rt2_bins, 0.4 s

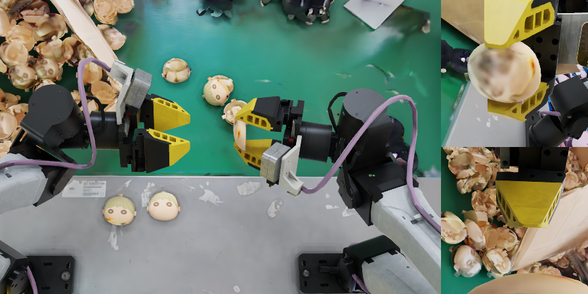R 212 -84 183, 20 96 -18, 60 2 80, 50. L 206 9 197, 0 -100 -1, -76 -1 65, 74. Camera -7 -8 849, 28 -6 -96, -1 -100 6

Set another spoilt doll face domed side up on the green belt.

0 128 128 128 128 128 127 147 128 128 128 128 128 128 51
